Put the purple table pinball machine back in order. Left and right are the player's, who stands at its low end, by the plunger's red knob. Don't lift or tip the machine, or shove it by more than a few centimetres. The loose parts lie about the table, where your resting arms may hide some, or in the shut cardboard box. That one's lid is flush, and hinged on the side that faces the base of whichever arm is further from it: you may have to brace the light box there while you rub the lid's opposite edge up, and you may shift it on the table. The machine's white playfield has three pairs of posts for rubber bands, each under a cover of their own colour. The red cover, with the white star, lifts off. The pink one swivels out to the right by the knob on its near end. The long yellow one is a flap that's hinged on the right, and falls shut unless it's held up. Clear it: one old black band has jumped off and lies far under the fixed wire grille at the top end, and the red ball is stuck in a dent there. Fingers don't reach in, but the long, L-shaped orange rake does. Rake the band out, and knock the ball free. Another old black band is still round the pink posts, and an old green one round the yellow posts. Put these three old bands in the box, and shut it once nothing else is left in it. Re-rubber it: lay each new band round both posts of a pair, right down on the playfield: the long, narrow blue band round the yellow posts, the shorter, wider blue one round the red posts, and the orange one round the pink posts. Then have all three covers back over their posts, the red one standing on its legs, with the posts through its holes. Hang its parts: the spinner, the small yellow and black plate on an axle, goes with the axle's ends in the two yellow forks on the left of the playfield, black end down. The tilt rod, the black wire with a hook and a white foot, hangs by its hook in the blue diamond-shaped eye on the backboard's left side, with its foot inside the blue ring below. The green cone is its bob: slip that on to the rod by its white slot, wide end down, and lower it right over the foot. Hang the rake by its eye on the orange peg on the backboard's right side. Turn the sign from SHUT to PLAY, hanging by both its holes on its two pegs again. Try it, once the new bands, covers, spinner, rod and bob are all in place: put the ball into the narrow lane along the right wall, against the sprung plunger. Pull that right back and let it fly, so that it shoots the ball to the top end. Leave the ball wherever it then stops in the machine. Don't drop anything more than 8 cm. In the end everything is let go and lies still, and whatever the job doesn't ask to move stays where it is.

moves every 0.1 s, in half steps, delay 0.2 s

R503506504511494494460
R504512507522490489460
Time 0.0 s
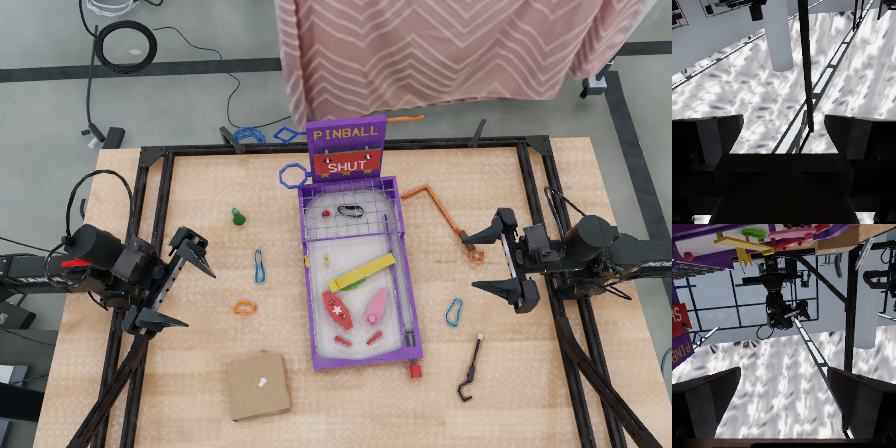C564 R554699330400499493507491401080 L444680308583471452545483588080

R509528513546476476469
R512540518565468466489
R517542523572462463500
R515546525574462462500
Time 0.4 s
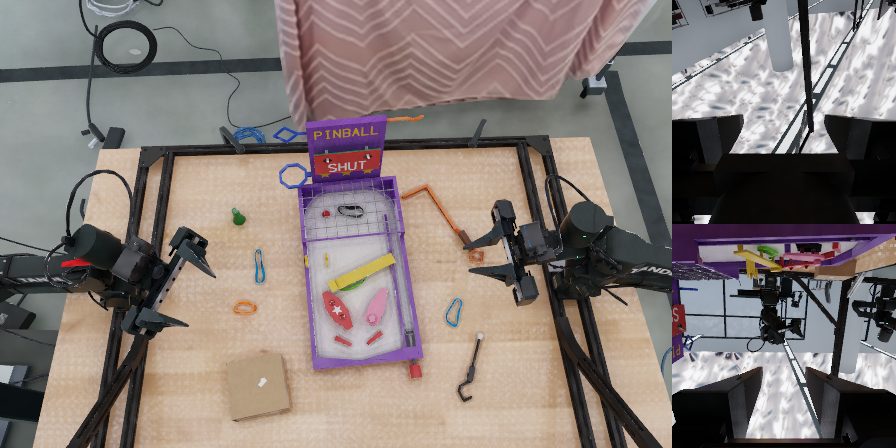C564 R555703333402514484517511402038 L444680308583471452545483588080

R516544527574462462500
R516544527574464461500
R518544529572466461500
R519546531574464461500
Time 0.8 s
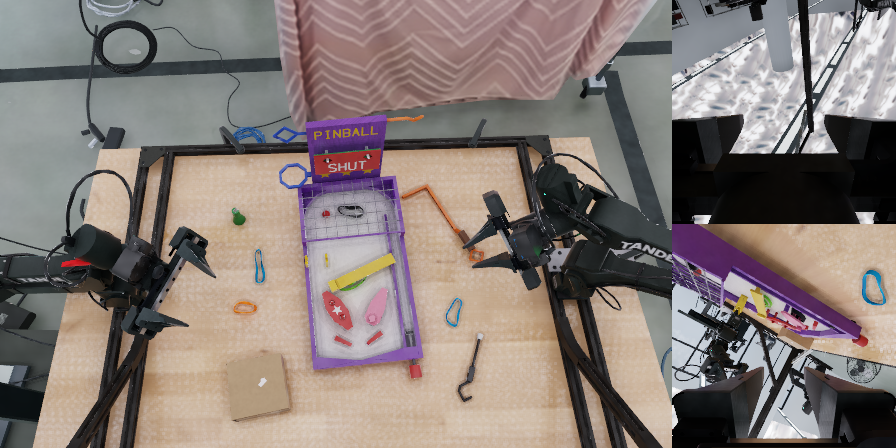C564 R559712338416549477549548427037 L444680308583471452545483588080

R519544531574464461500
R519544531574464461500
R519544533574464461500
R517542533574462461500
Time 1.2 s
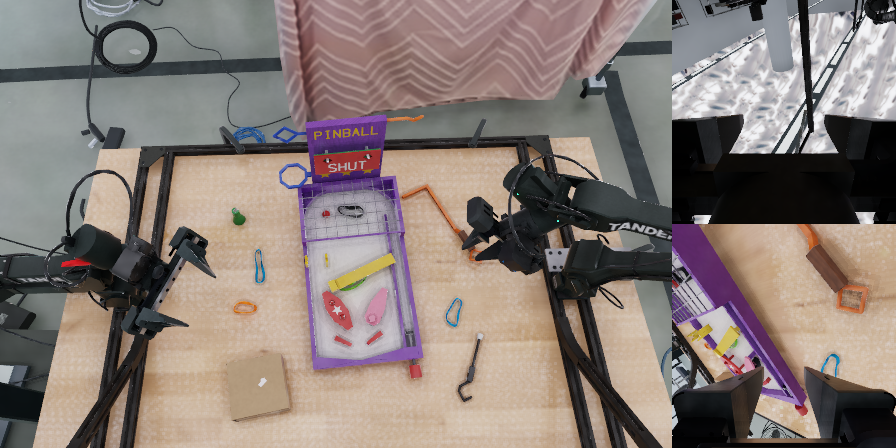C564 R562722344440579492578556471037 L444680308583471452545483588080

R519540535574464461500
R519540535576466462500
R517536533570468465500
R516534529563468467500
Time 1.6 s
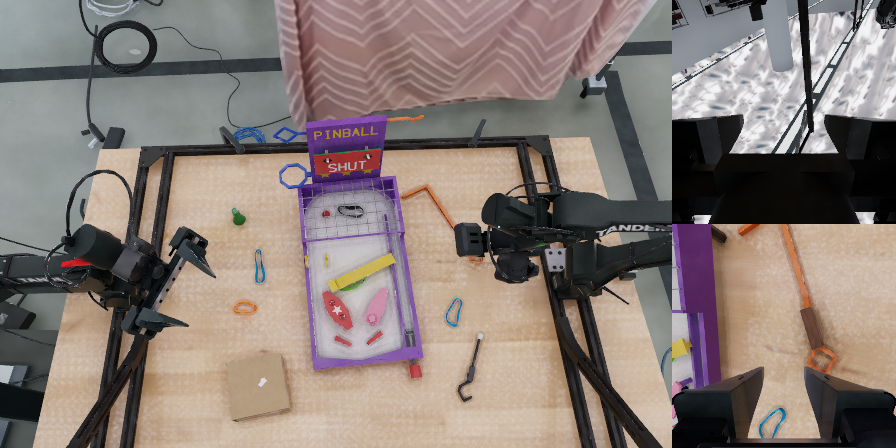C564 R566730351461589523592535519037 L444680308583471452545483588080

R510524520542478475500
R506516511527486484500
R503506505513494493500
R502502502
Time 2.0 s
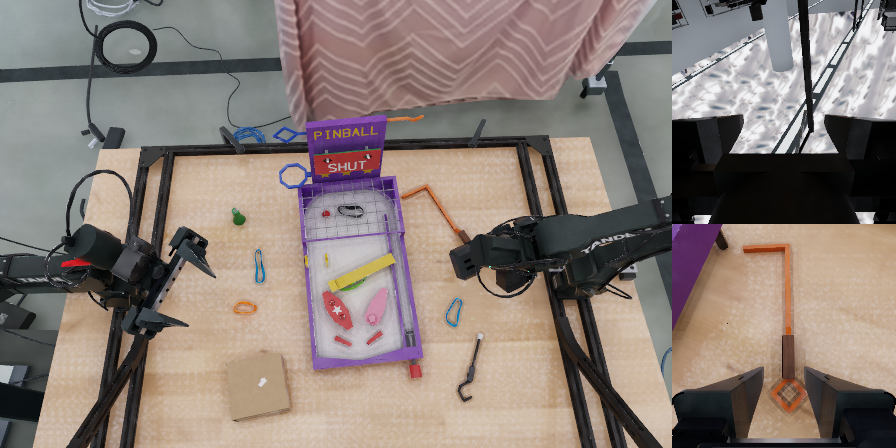C564 R569735356471582549590505544037 L444680308583471452545483588080

hold
hold
hold
R497512507
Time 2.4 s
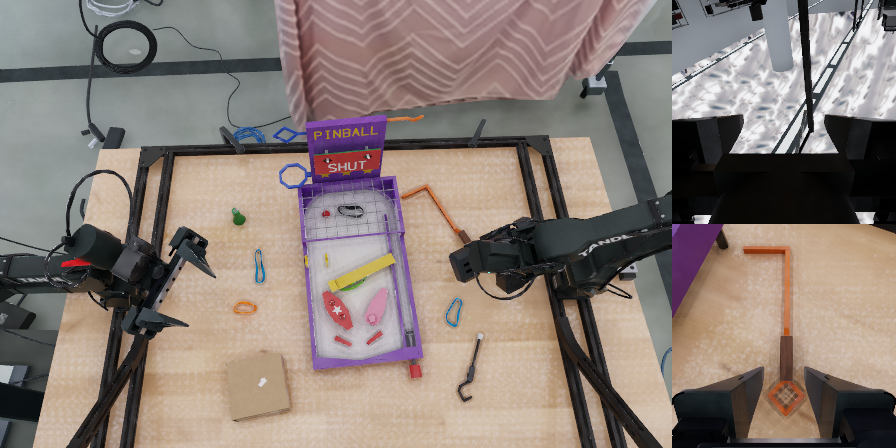C564 R569736356472581552589502546037 L444680308583471452545483588080

R495524515
R492534522
R491540524
R491530518
R492520512
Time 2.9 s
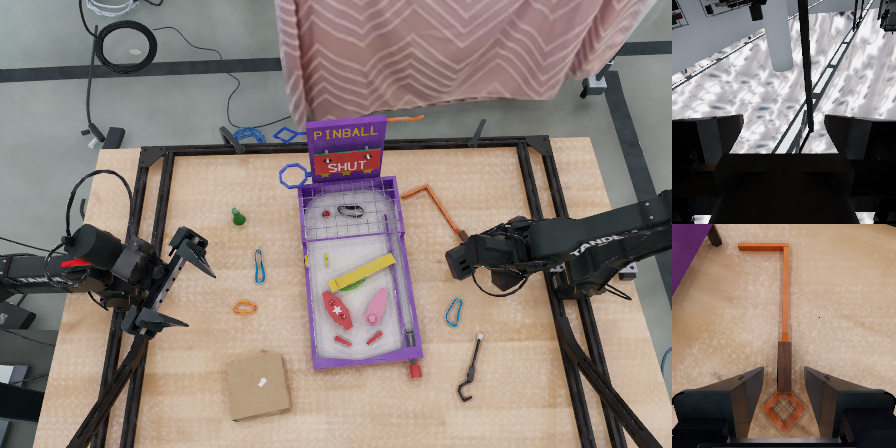C564 R568741359472581552589501546037 L444680308583471452545483588080

R495508505
R500504502
hold
hold
